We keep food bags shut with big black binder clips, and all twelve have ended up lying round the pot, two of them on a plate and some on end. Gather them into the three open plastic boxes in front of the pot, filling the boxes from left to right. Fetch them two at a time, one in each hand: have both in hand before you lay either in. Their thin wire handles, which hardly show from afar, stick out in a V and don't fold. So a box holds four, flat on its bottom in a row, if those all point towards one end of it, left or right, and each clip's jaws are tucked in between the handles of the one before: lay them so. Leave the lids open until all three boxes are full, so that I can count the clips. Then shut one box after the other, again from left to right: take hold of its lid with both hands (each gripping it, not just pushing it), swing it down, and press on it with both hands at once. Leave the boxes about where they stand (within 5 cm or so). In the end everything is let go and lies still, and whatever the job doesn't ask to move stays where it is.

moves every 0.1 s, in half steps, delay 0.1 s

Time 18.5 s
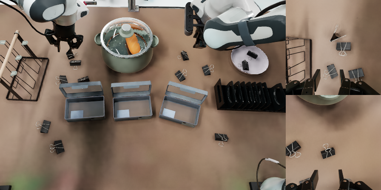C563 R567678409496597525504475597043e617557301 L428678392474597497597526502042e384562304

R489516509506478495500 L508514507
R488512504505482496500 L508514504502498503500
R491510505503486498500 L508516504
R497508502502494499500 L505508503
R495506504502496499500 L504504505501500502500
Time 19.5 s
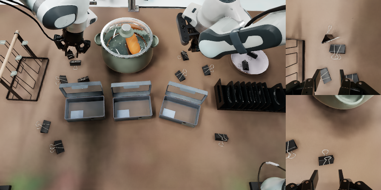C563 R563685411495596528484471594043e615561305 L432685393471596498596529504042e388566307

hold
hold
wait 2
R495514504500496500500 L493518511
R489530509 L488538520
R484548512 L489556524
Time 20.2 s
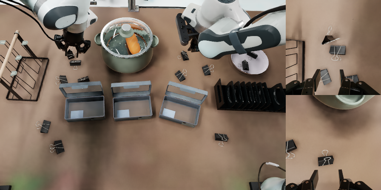C563 R562686412495596528482471594043e615563306 L431687395471596499596529504042e389568308

R484552512500496500500 L492558519
R490548510 L496546511
R495542509500496500500 L496540508
R496534508 L498530504500500500460
R497530505 L498526501500500500460
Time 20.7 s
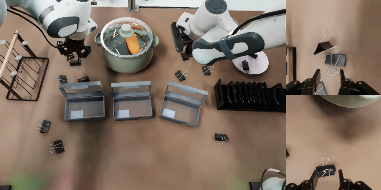C563 R560699414494596528479472594043e612570313 L429700398471596498596529504040e390574314

R498522504503500500460 L500512503501500502461
R498520504503500500460 L500502503501500502471
R500510503500500500460 L501498502500500500479
R501504502500500500469 L500500500500500500479
R501498502500500500478 L500500500500500500479
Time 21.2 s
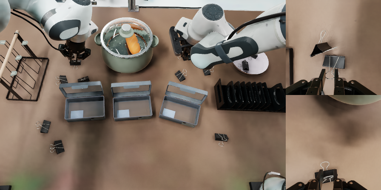C563 R559704415494596529479471593022e610573315 L429703398470595499595530504021e390576315

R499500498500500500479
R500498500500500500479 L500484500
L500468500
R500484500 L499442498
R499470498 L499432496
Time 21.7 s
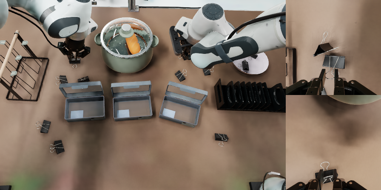C563 R559704415494596529479471593021e610573314 L429698398470595499595530505021e390574313

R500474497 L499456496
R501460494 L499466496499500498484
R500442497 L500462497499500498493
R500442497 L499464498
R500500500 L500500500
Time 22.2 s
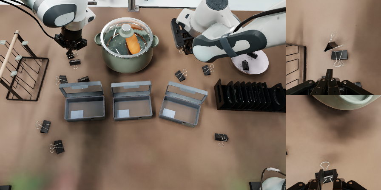C563 R559692415495595529479470593021e612568311 L429685399470596499595530505000e388569310

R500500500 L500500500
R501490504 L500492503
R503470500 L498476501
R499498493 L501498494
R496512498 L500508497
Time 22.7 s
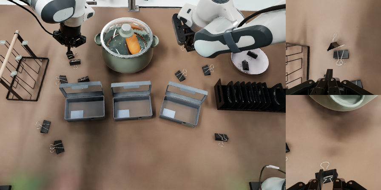C563 R560689415495596529479471593021e613566309 L429683399470595499595530504000e388568309

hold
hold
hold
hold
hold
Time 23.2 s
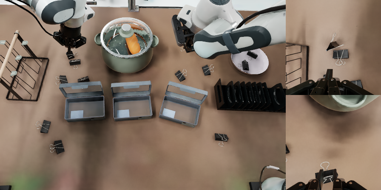C563 R560690415494596529479471593021e613566310 L429684399471596499595530504000e388568309

hold
L503522500500494500540
L506542501500488500540
L505562503500484500539
L504562505500482500530
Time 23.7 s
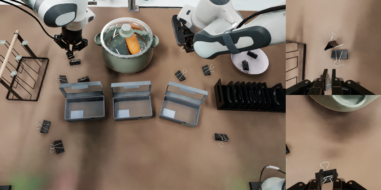C563 R560690415494596529479471593021e613566310 L429690398471596496595529510016e389571311

L500550503500488500521
L500540503500494500512
L500530503503498500461
L500526503503500500460
L498516501501500502461
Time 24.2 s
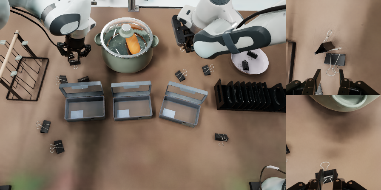C563 R560690415494596529479471593021e613566310 L429702398471596494594529517029e390577315

L498506501501500502471
L501498504501500502479
L501500502500500500479
L498500501500500500479
hold
L500486500
L501470502
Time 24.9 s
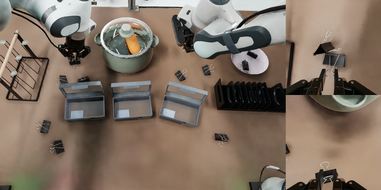C563 R560690415494596529479471593021e613566310 L429702398471596494594529518020e390576315

L500442500
L500426497
L500432497
L499444496
L499476498
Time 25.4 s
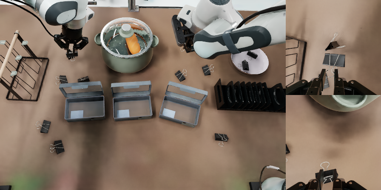C563 R560690415494596529479471593021e613566310 L429686399471596495594529518020e389571311

L499494498
hold
hold
hold
hold
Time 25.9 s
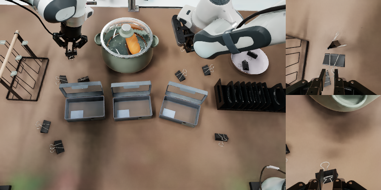C563 R560690415494596529479471593021e613566309 L429685398471596494594529517020e389570310

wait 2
R486490486
R472480474
R459470461502502499490
R461470460
R462472461500504497490
R463472463
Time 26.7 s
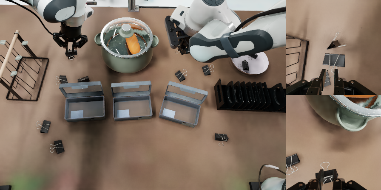C563 R550684407494596529480471593021e611562304 L429685398471596494594529518020e389570310

R462472461500504500490
R461472460
R462474459499504498490
R459474458
R458474459
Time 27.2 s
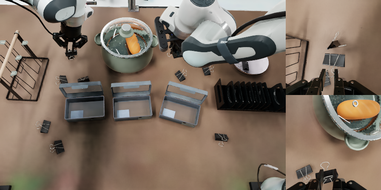C563 R539676396495596528482471594021e609558297 L429685398471596494594529518020e389570310

R459474461500504500490
R463476460
R459476458
R458476457500504500490
R461478457
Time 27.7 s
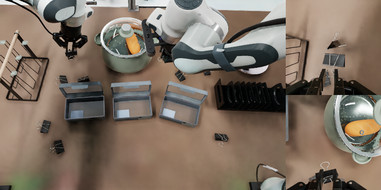C563 R527669383495596528485472595021e607554291 L429685398471596494594529517020e389570310

R461478457500504500490
R459480458
R458482457499504498490
R458484457
R458486457500504500490
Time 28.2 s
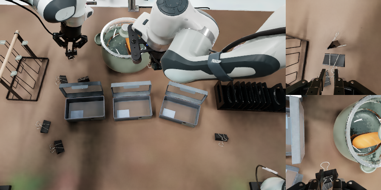C563 R515664371496596527487473595021e605553286 L429685398471596494594529517020e389570310

R460486455
R460488455502504499490
R458490454
R457494455500504500490
R458498457
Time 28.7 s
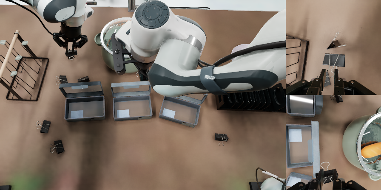C563 R505661359496596527489473596021e602553283 L429685398471596494594529517020e389570310

R458502457499504498490
R456502453
R454506455
R457508458501504502490
R455512462
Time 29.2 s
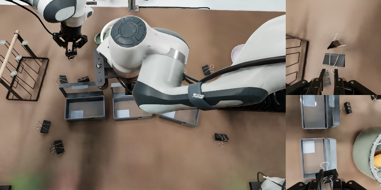C563 R493662345497596526492474596021e596555282 L429685398471596494594529518020e389570310

R450514463502504499490
R448522467
R448526470500504500490
R447530478
R446530484500504500490
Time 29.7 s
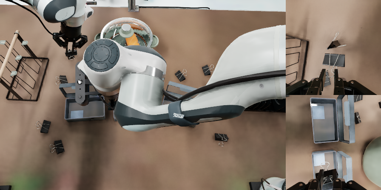C563 R480668335497597526494474596021e588561282 L429685398471596494594529517020e389570310

R446536489
R447538494502504499490
R448540502
R451540506502504499490
R468524508
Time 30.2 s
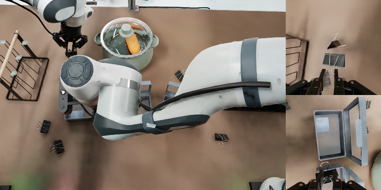C563 R468677333498597525496475597021e578571285 L429685398471596494594529517020e389570310

R478516507
R479514506500502500490
R478520507
R476522509500504500490
R481514508
